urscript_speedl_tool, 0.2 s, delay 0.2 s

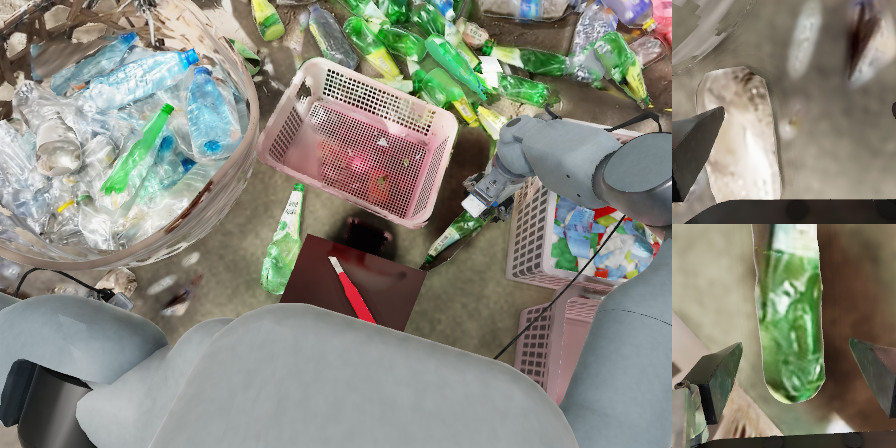R 320 1128 275, -1 99 -13, -69 9 72, 73. L -439 1129 62, 10 92 37, 73 18 -66, 101. Camera 1209, 0 98 21, 100 0 0

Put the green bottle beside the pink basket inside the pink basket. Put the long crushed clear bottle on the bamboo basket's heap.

speedl(in_tool([0.006, -0.020, 0.082, 0.00, 0.00, 0.00]), a=5) # right
rq_move(68) # right
speedl(in_tool([-0.102, -0.098, 0.023, 0.08, -0.08, -0.21]), a=5) # left
rq_move(0) # left
